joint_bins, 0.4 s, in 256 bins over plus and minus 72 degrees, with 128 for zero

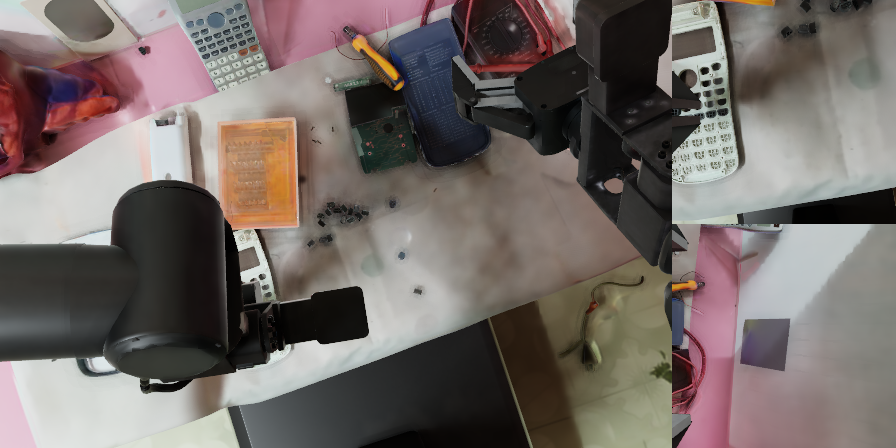R joints 21 -10 -10 -161 -20 79 -2, 364 -234 224, 82 10 -56, 14 -99 3, 107. L joints -78 27 -113 -127 88 74 28, 191 81 45, 0 -1 -100, -99 16 0, 6. Camera 219 -35 765, 6 -1 -100, -31 -95 -1

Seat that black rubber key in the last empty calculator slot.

128 128 128 128 128 128 128 255 128 134 123 128 130 120 133 0
